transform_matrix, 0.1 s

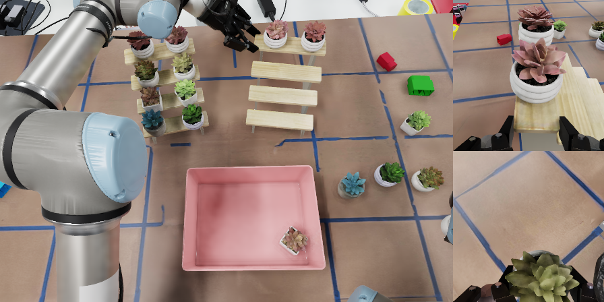R 268 -515 102, -24 -29 -93, -77 64 0, 60. L 778 -81 178, -12 -76 -64, -99 15 0, 51. Camera 165 -18 802, 41 3 -91, -1 -100 -4
right matrix: -0.588 -0.771 -0.244 0.268 -0.715 0.637 -0.289 -0.515 0.378 0.005 -0.926 0.102; gripper: 0.060
left matrix: -0.099 -0.988 -0.118 0.778 -0.633 0.154 -0.759 -0.081 0.768 0.000 -0.641 0.178; gripper: 0.051

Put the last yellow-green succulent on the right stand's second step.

right matrix: -0.589 -0.771 -0.242 0.269 -0.715 0.636 -0.289 -0.504 0.377 0.003 -0.926 0.114; gripper: 0.021
left gripper: 0.011
